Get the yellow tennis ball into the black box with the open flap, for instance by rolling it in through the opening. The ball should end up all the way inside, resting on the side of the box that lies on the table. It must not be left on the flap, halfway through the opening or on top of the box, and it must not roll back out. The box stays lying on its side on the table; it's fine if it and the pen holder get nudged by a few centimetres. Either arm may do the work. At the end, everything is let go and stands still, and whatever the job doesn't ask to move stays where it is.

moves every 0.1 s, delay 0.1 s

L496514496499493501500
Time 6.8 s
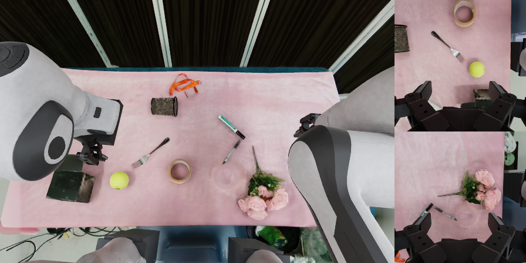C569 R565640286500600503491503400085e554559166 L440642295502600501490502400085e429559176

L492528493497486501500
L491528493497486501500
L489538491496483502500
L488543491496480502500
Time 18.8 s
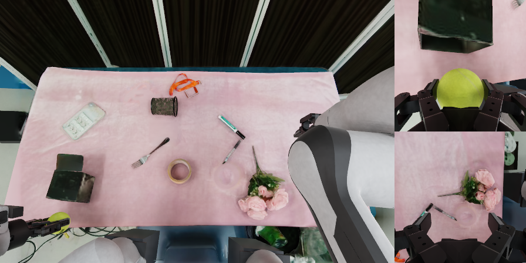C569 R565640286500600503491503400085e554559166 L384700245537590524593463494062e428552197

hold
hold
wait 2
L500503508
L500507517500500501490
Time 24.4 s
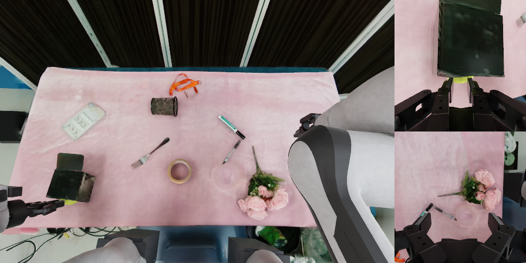C569 R565640286500600503491503400085e554559166 L379700257537589525593463494022e420551207

L505498483
L506498485
L506498486
L506498486
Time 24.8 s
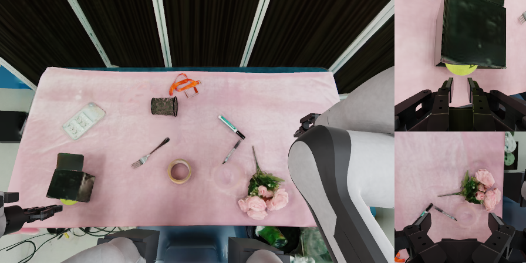C569 R565640286500600503491503400085e554559166 L379700254537590524593463496022e420551206

L506498488
L506497490
L506497492
L505496494
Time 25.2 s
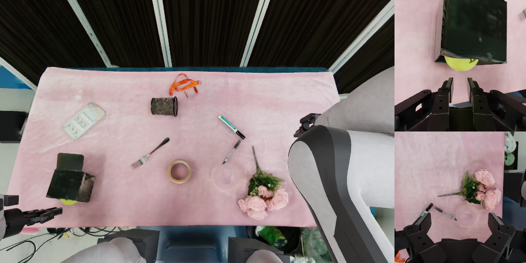C569 R565640286500600503491503400085e554559166 L379701252537590524593462496022e421551205

L505496494
L505496494
L505496496
L504497498
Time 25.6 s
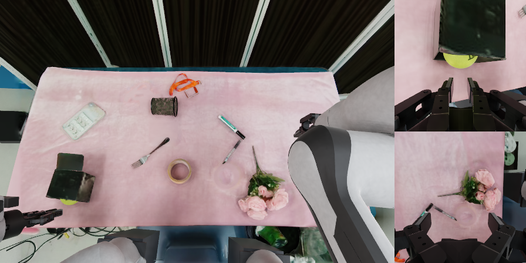C569 R565640286500600503491503400085e554559166 L379701251538590524593463494022e421551205

L503498500
hold
hold
hold
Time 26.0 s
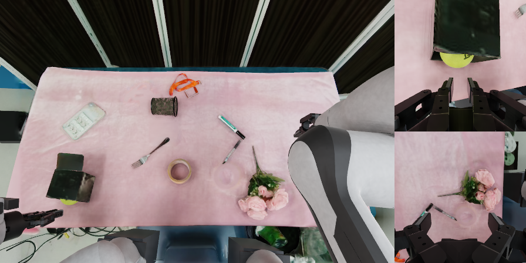C569 R565640286500600503491503400085e554559166 L380699251537589525593463493022e423552202

L499502500
L499502499
L498502499
L498502499
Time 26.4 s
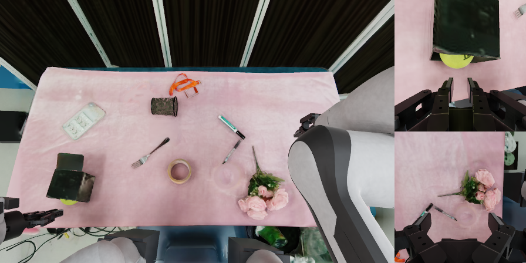C569 R565640286500600503491503400085e554559166 L380699251537589525593463494022e423552202

L498502499
L498502499
L498502499
L501509500
L503517500
L504524502
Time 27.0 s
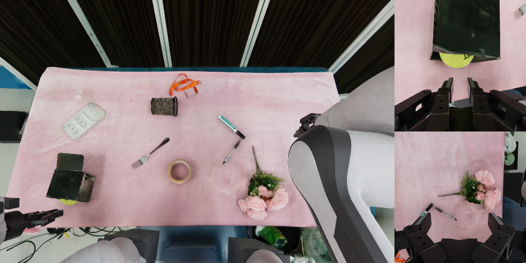C569 R565640286500600503491503400085e554559166 L381700251538589524592462495022e422552204

L504530504500502500500
L502529503
L498525503499503502500
L495516509503500502500
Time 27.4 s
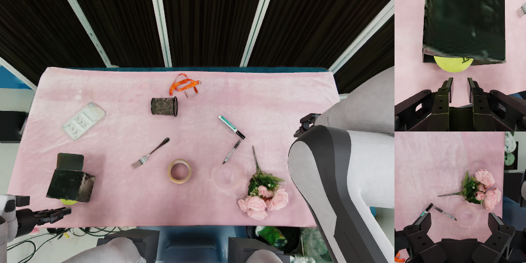C569 R565640286500600503491503400085e554559166 L384706252540589524592461494022e418552211

L494509516508498502500
L495504521512496502500
L497502523514496502500
L499501525515496501500
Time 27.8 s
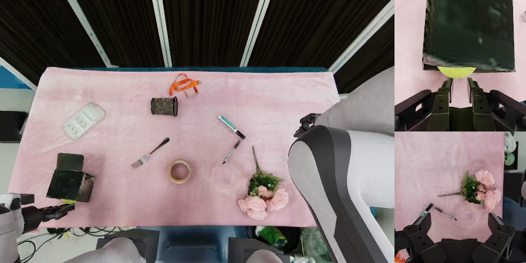C569 R565640286500600503491503400085e554559166 L384709256538587530592461495022e415552219

L500500526515496500500
L499500522512497501500
L497501517509498501500
L496502512507499502500
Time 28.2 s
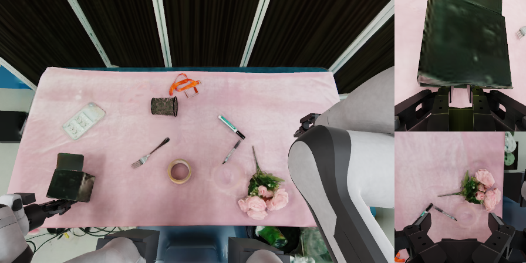C569 R565640286500600503491503400085e554559166 L386709262537582543592461495022e414553222

L496502510505500502500
L496502508504500502500
L496501508504500502500
L495499500501501502500
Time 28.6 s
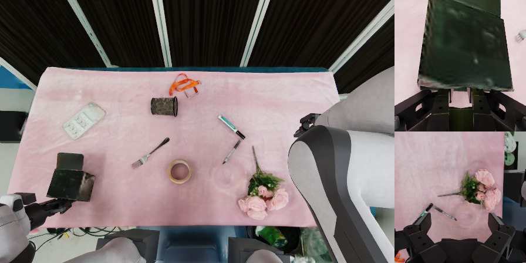C569 R565640286500600503491503400085e554559166 L386709264537581545592461494022e413553223

L493497492499502502500
L490493480495504502500
L486488470492504502500
L483481470492502503500
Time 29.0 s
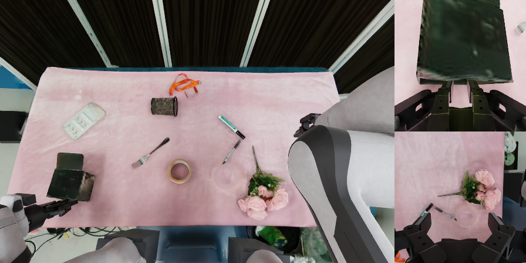C569 R565640286500600503491503400085e554559166 L385709258540584536591460492022e414553220

L483477476495500504500
L486476483498499504500
L492479488500499504500
L499485494501499503500
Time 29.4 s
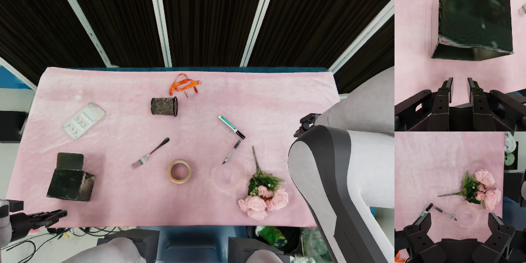C569 R565640286500600503491503400085e554559166 L379705249539588527592461493022e417552212

L499484492499500502540
L498481487497502501540
L498483491498501501540
L498485497501500501540
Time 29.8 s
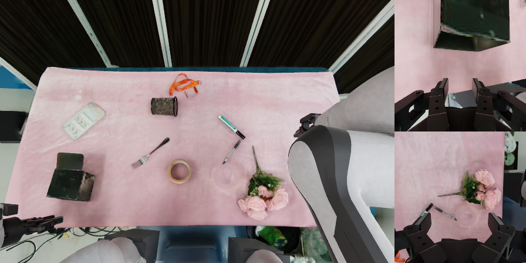C569 R565640286500600503491503400085e554559166 L378702245539590522592462493044e420551206

L499489503503499501535
L501492504503499500522
L502494504502499500509
L502494504
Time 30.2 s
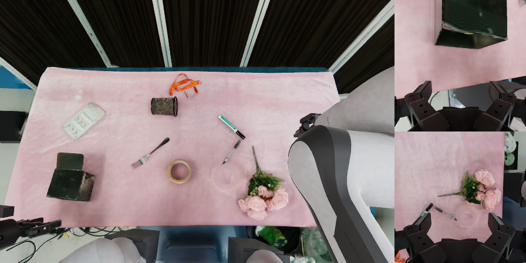C569 R565640286500600503491503400085e554559166 L378700244538590521592462493085e422551203

L501494503
L501495502
L501497501
L502499500
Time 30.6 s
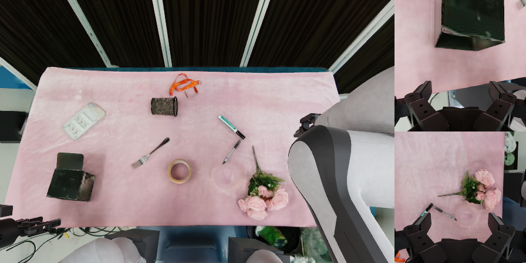C569 R565640286500600503491503400085e554559166 L378699245538590523592462494085e423551202

L502501500
L502501500
hold
hold
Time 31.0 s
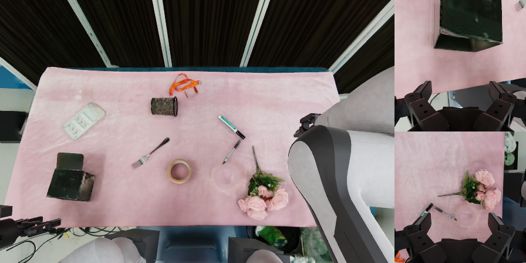C569 R565640286500600503491503400085e554559166 L378699245538589524592462494085e424552201

hold
hold
hold
hold
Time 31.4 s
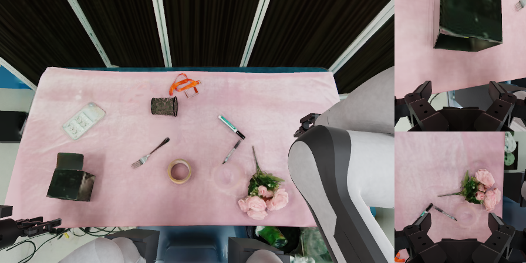C569 R565640286500600503491503400085e554559166 L378699245538589523592462494085e424552201

hold
hold
hold
hold
